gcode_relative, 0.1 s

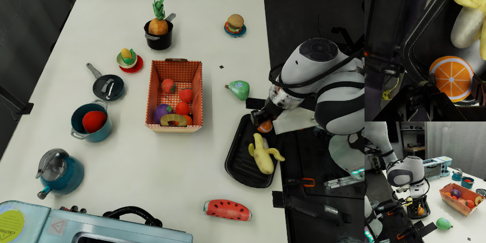R 291 -66 50, 0 0 -100, 95 31 0, 47. Camera 551 312 748, 2 -46 -89, -100 -8 2

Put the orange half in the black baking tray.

G91 G1 X0.5 Y0.0 Z-1.0 A0.0 B0.0 C0.0 S6.5
